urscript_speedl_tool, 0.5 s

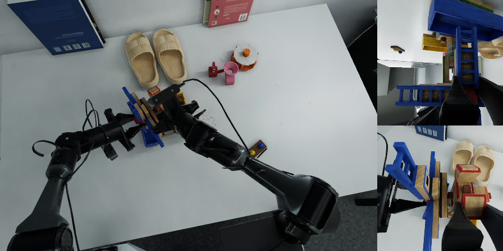R -61 708 265, -39 73 57, 83 1 56, 31. L -153 774 248, 71 51 49, -57 -1 82, 31. Camera 930, 0 96 29, 100 0 0

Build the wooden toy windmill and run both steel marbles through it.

speedl(in_tool([0.000, 0.000, 0.000, 0.00, 0.00, 0.00]), a=5) # right
rq_move(210) # right
speedl(in_tool([0.001, 0.000, -0.001, 0.00, 0.00, 0.00]), a=5) # left
rq_move(212) # left
